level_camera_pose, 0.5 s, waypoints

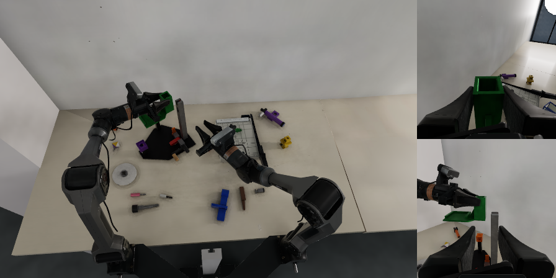R -20 719 497, -67 -5 74, 74 3 67, 29. L -168 712 617, 80 19 57, 58 -4 -81, 36. Camera 992, 0 85 53, 100 0 0
R495680374433495574574503567029 L458678404580519557558496419036

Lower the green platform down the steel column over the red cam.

R495680374433496574574503567029 L460678403581517556557499418000
